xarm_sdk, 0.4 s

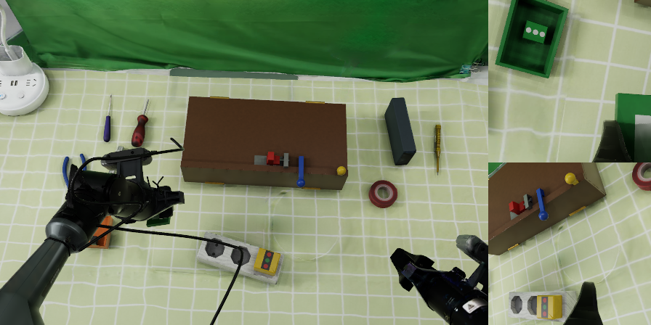R 227 -236 222, 64 34 -69, -20 -79 -58, 55. L 328 188 116, 23 -23 -94, 13 -96 27, 42. Camera 11 9 1027, 42 3 -91, 7 -100 0
right.set_servo_cartesian([226.6, -235.6, 222.2, -139.8, -26.1, -34.6])
right.set_gripper_position(468)
left.set_servo_cartesian([327.8, 188.1, 115.7, 164.3, -11.1, 10.9])
left.set_gripper_position(362)

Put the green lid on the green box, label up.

right.set_servo_cartesian([239.5, -285.1, 201.2, -159.8, -36.6, -18.6])
right.set_gripper_position(479)
left.set_servo_cartesian([358.1, 236.7, 76.3, 180.3, -22.1, -2.6])
left.set_gripper_position(299)
